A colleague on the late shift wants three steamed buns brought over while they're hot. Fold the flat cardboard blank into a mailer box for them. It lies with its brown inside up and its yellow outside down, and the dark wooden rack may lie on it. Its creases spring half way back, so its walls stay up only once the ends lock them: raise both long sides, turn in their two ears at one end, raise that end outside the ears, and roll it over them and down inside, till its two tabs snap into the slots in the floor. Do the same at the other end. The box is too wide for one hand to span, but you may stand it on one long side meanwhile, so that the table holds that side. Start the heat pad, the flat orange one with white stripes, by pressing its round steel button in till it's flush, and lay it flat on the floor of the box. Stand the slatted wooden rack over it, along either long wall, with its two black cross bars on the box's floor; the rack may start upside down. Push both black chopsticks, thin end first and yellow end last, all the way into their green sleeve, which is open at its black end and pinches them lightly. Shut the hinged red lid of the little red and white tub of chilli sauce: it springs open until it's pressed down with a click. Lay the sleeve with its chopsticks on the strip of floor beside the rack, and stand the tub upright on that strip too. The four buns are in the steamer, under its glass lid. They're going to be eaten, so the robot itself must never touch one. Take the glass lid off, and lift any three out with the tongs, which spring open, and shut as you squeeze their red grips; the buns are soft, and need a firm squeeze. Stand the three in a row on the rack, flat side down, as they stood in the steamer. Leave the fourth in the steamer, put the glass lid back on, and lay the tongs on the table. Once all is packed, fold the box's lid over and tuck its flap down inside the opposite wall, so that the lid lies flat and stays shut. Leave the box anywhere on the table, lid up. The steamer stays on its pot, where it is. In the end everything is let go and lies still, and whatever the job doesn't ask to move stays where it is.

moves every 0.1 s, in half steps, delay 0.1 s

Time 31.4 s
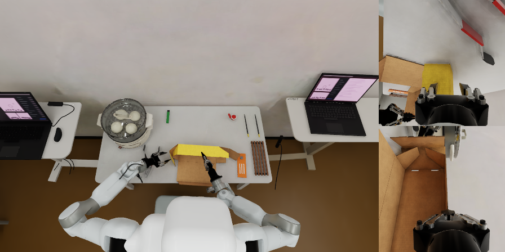C565 R517818356456498590501400499003e611771241 L463838352570557543448501585055e366760252

R503500503
R503500503
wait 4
L505500503500500500505
L511500503500500500505
L514500504
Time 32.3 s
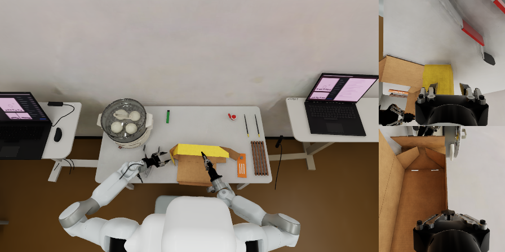C565 R517818357456498590501400499003e611771241 L464839352570557542448500585057e367761252

L516498503
L516498503
L516496503
L518496505
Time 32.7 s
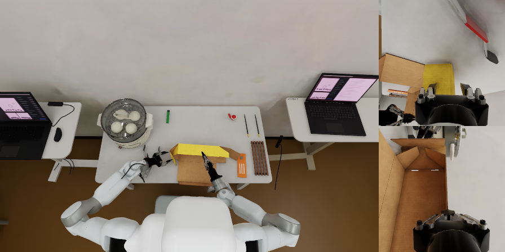C565 R517818357456498590501400499003e611771241 L466839353570557542448501585059e368762253

L518496505
L518496503
L516496505
L513496502
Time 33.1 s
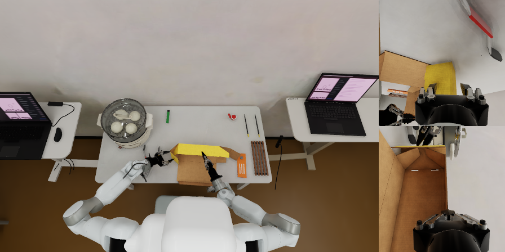C565 R518818357456498590501400499003e611771241 L469839354570557542448501585059e369764254

L512496498501496497500
L513496496501492497500
L518496492499492498500
L518494492499492498500
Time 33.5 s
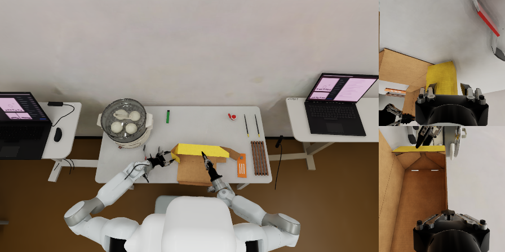C565 R518818357456498590501400499003e611771241 L471839354569557545445500583059e370765253

L517492495499492498500
L518494492499490498500
L517494493502490499500
L520494491499492498500
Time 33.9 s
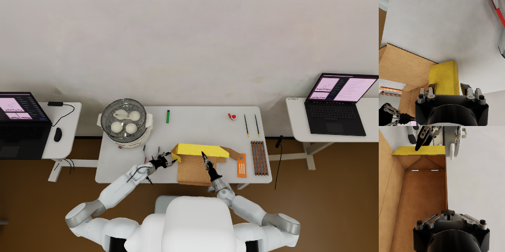C565 R518818357456498590501400499003e611771241 L474839353565557550439500579059e371766251

L513494496
L512494498502492499500
L512494498502488499500
L521494493499488498500
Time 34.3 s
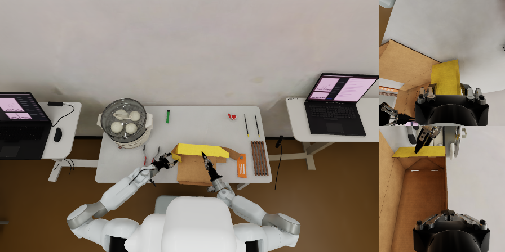C565 R517818357456498590501400499003e611771241 L476839352562557554434500575059e372768250

L520494496499486498500
L522494495499486498500
L517494495499490498500
L511494496
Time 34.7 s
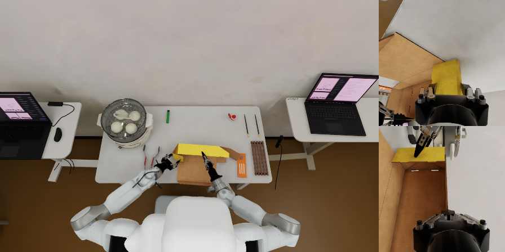C565 R517818357456498590501400499003e611771241 L478839352556557560427500568060e374772248

L506494498
L506494498
L506494498
L506494498
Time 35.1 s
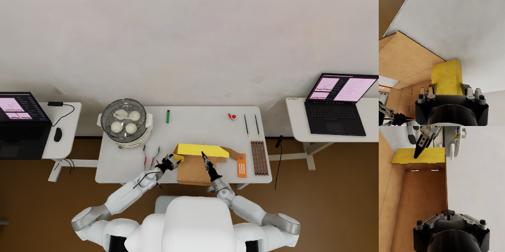C565 R517818357456498590501400499003e611771241 L479839352556557560426500568060e375772247

L502496499
hold
hold
L516498503500486500500
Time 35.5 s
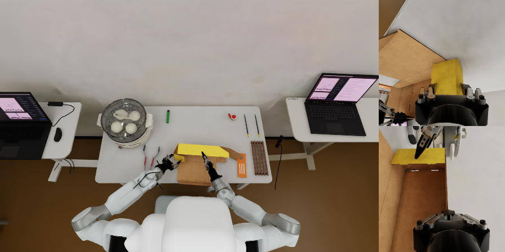C565 R517818357456498590501400499003e611771241 L480839352556557560426501568060e376773247

L530498507500470500500
L531498505499464498500
L516500510499464498500
L505500517499464498495
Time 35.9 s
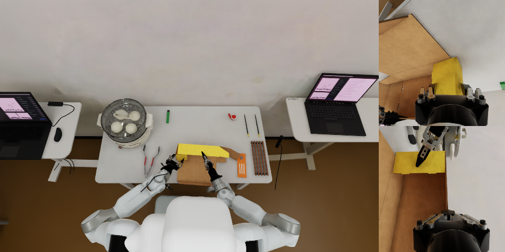C565 R517818357456498590501400499003e611771241 L483839354541557571413500550060e385782244

L502500520499464498495
L499504523500464500492
L494506527500462500494
L490506528498466501486
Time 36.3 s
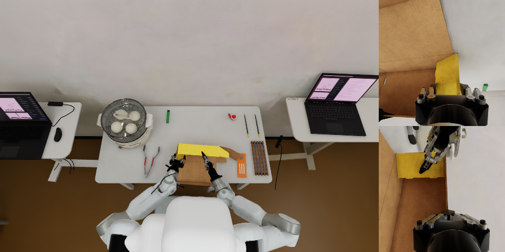C565 R517818357456498590501400499003e611771241 L484838359521556580403501525053e400791241

L487508525498472501488
L486508521501480502493
L483506514501490502486
L480504509499496503487
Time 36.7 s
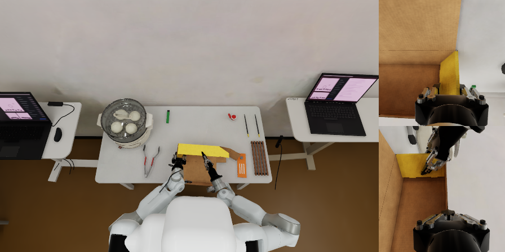C565 R517818357456498590501400499003e611771241 L483838363508556582400502508039e411796240

L483504507499498503491
L485502505501500502486
L480502504501500502487
L480502502501498502485
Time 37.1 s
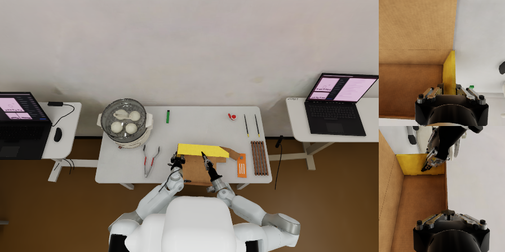C565 R517818357456498590501400499003e611771241 L481838364507557582400502507022e411796241

L484502501501500502491
L486504502501500502485
L488504502499498503486
L492504501499498503492
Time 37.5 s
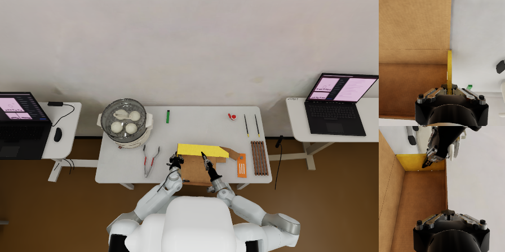C565 R517817357456498590502400499003e611771241 L480838364507556582400502507009e409795240

R504500501 L494502502501498502492
R503500501 L494502502500500500492
L494502502
L494502502
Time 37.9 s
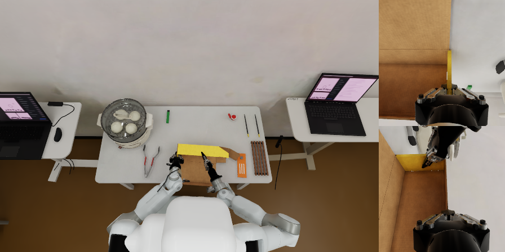C565 R517818356456498590502400499003e611771242 L480838364507557582400502507009e409796240

L494502502
L494502502
L494500502
L494500502
L494502502
L494502502
Re508488527 L494500502
Re512474553 L494500502
Re514466565 L494502502
Re511464568 L494500502
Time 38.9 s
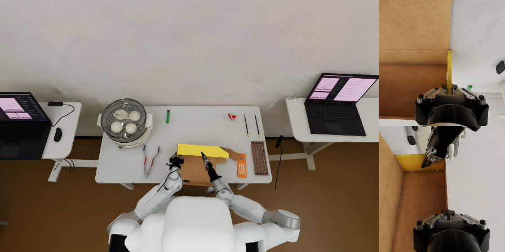C565 R517818356457498590502400499003e612768247 L480838364507557582400502507009e409795240

R503500503e507464569 L494500502
Re503464568 L494500502
Re499470557 L494500502
L494500502
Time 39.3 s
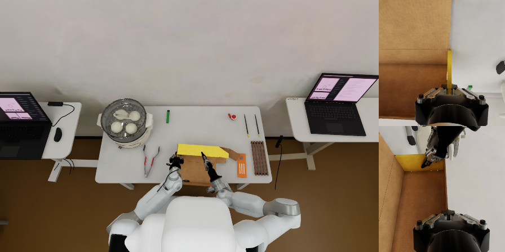C565 R517818356456498590502400499003e613762260 L480838364507557582400502508009e409795240

L494500502
R503500503 L494500502
R503500503 L494500502
R503500503 L494500502
R503500503 L494500502
R503500503 L494500502
R503500503 L494500502
R503500503502500499523 L494500502
R503500503502500499523 L496500501
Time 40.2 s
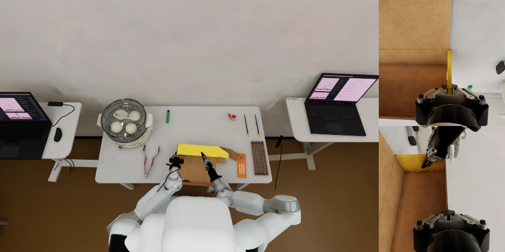C565 R517818357456498590502400499005e613760263 L479838364507557582400502507009e409795240

R500498500500500500518
R495494497500500500505 L504502499
R497496499 L504502499
L504500499
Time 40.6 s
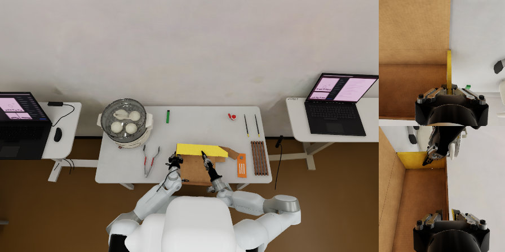C565 R517818357457499590501400499024e613760263 L478838365506557582400501507009e409795240

L504500499
L504500499
hold
R512500473
R525500446
R534508428
R541512451486504509476
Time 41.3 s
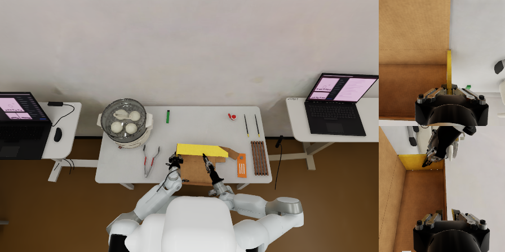C565 R520817350456498590501400498024e615758260 L478838364506557582400501507009e409795240

R547514477474508519476
R549508491473510521486
R549508491473510521500
R549508491473510521500
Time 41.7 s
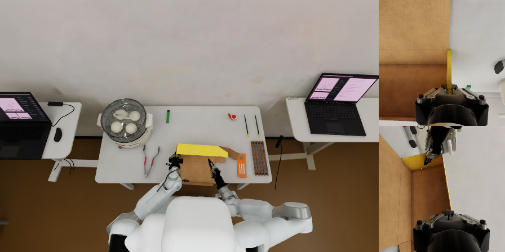C565 R529820345460508591515402515000e621753254 L478838364506557582400501507009e409795240

R549508491473510521500
R549508491473510521500
R549508491473510521500
R549506491473510521500
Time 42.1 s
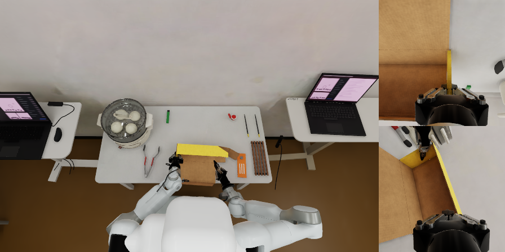C565 R538823343464520591532411533000e625744249 L478838364506557582400501507009e409795240

R550504493474510519500
R553504494474510519500
R551504494475508520500
R553504496475510520500
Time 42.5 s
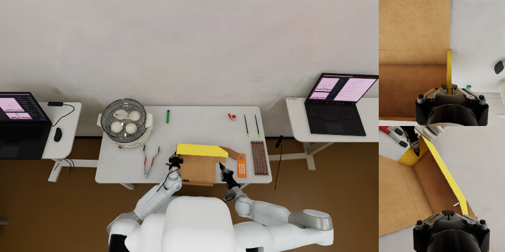C565 R547825341465534588548426547000e629735244 L478838364506557582400501507009e409795240

R554504498475510520500
R550506499475510520500
R551510503474510519500
R545516511474510519500
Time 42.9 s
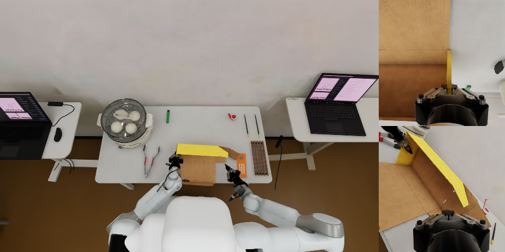C565 R556828339464545582563446557000e631726240 L478838364506557582400501507009e409795240

R545522517475510520500
R533526525475510520500
R528530529474510519500
R512526532479508519500
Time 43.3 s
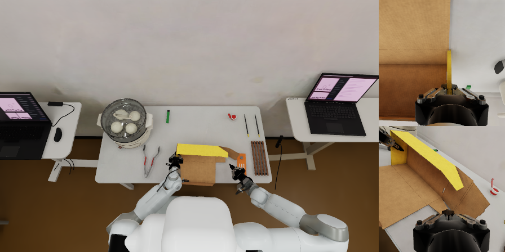C565 R563835341462556574573470561000e632723238 L479838364506557582400501507009e409795240

R505524530482508516500
R502520525485506513500
R499510517492502507500
R500510513494502506500
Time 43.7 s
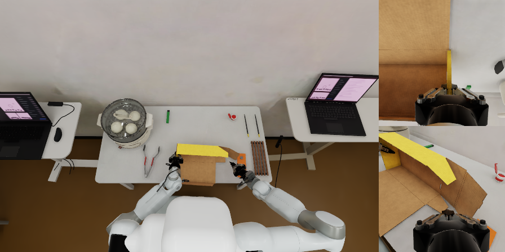C565 R565840345459561568579486560000e631725241 L479838364506557582400501507009e409795240

R497510511492504507500
R500512513492504507500
R498508513492502509500
R500512513492502507500
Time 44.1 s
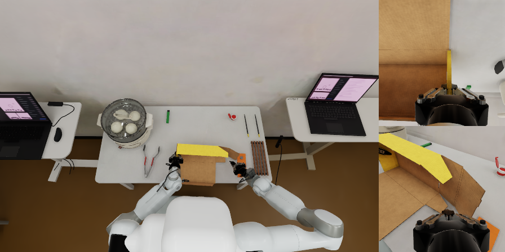C565 R565842347457563565580493559000e631727242 L479838364506557582400501507009e409795240

R500510515492502507500
R497506509495502506500
R498502507
R496502501
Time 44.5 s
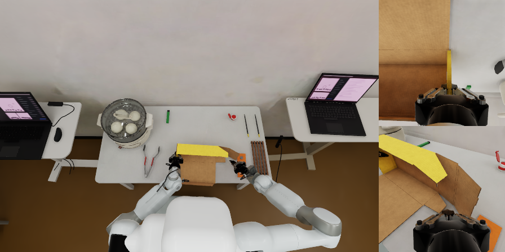C565 R565844348456564563581499558000e631729244 L479838364506557582400501507009e409795240

hold
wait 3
R497530505
R495558512
R490576509
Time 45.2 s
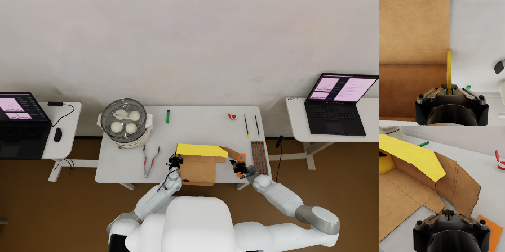C565 R565847350456563564582499558000e630731246 L479838364506557582400501507009e409795240

R466548506497502499500
R446520502497506499500
R429484501506514505500
R433468500511520509500
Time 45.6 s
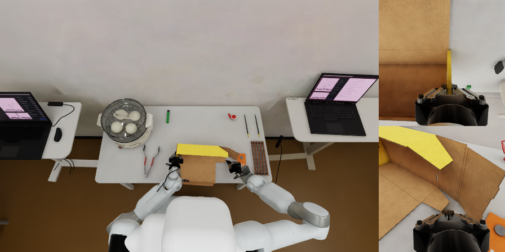C565 R560854352460564566585498553000e627738250 L478838364506557582400501507009e409795240

R432454492512520511500
R429450489509518510500
R488440483512512511500
R551432484516508510500
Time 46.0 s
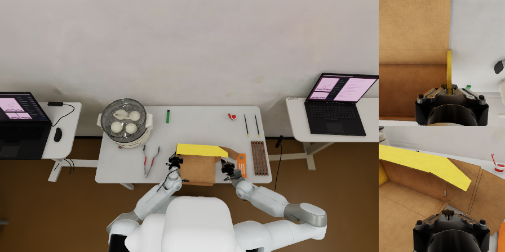C565 R550844352467555577592499540000e627739249 L478838365506557582400501507009e409795240

R596432480513506502500
R588422479511502503500
R540406494506506500500
R497398505501510497500
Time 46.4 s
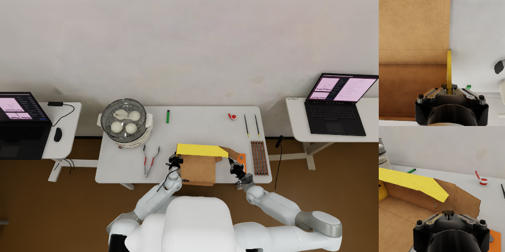C565 R563829349468546583593500536000e631728241 L478838364506557582400501507009e409795240

R450442514503508501500
R444502516504508501500
R451522505
R455538497
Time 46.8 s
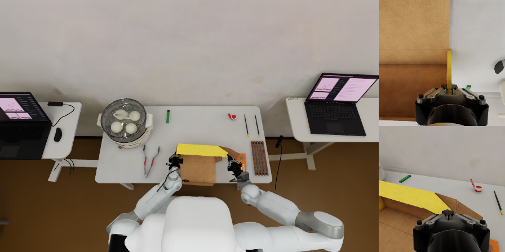C565 R557821352474545586596499529000e631728241 L478838364506557582400501507009e409795240

R463552501
R453562498
R494546489499488503500
R537534478498478501500
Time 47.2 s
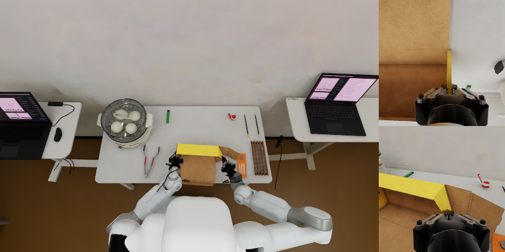C565 R549830352472544585595500531000e629736246 L479838364506557582400501507009e409795240

R560524485498488494500
R562522485499488496500
R556522478500480500500
R564524484499488496500
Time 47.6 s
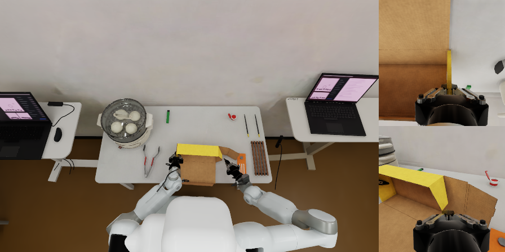C565 R557835348460544580590501544000e630732243 L479838364506557582400501507009e409795240

R562522485499488496500
R555520481499482498500
R558522486499488496500
R551512496499492498500
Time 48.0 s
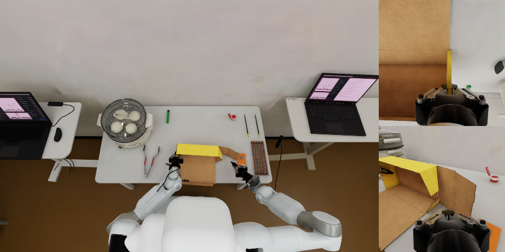C565 R567839345452545575584500554000e631728241 L479838364507557582400501507009e409795240

R543504503499494498500
R545502509501496497500
R533496511502496499500
R528498508
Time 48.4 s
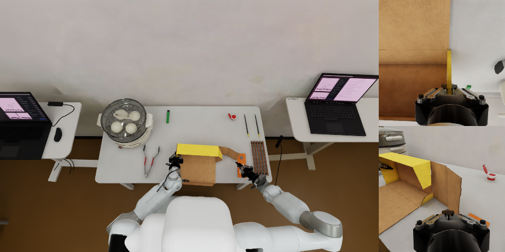C565 R575840345448545573582500558000e631728241 L479838364507557582400501507009e409795240

R521496506500496500500
R518498505
R519496507
R514496506502498499500
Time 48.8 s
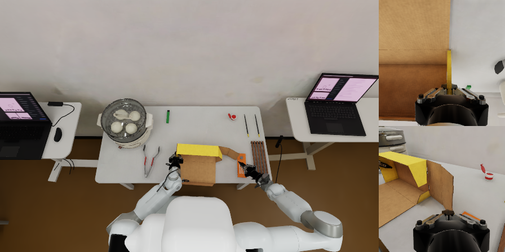C565 R579840346447545572580500559000e631728241 L479838364507557582400501507009e409795240

R516496505
R512498505499498498500
hold
R501496502
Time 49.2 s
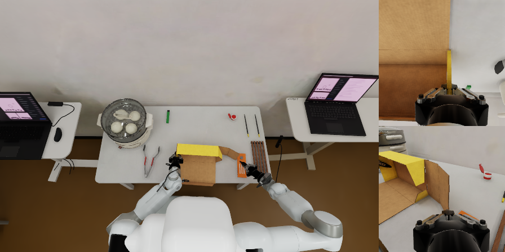C565 R581840347446545571580500560000e631728241 L479838364507557582400501507009e409795240

hold
hold
R505498530
R509498560500496500500
R508494579
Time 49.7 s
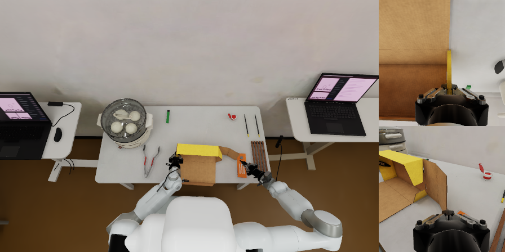C565 R582840350446546570579500561000e631729242 L479838364507557582400501507009e409795240

R502496554
R466498525503492501500
R436500510501482502500
R438498511501484502500
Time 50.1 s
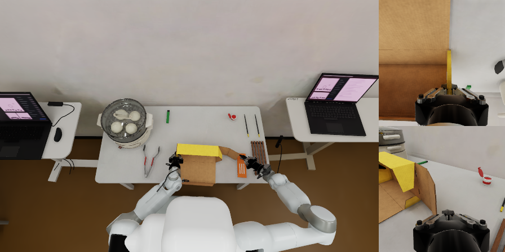C565 R580840358442546568576499565000e629733246 L479838364507557582400501507009e409795240

R453496485501484502515
R458498453500480500515
R474502456500486500512
R468504460500492500524
